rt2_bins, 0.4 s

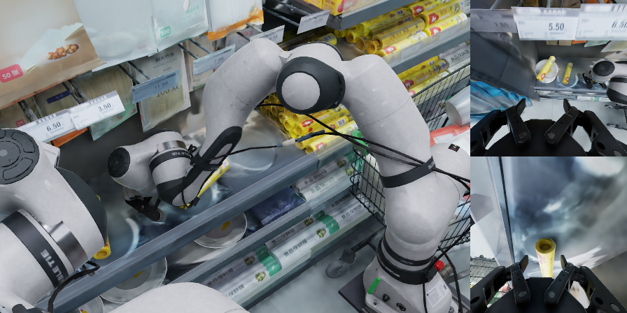R 555 -65 44, 17 -55 -82, 97 26 3, 78. L 353 361 412, 51 1 -86, 2 -100 -1, 89. Camera -264 384 1052, 58 -45 -68, -61 -79 0

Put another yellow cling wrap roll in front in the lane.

0 131 119 110 128 133 127 147 128 128 128 128 128 128 2
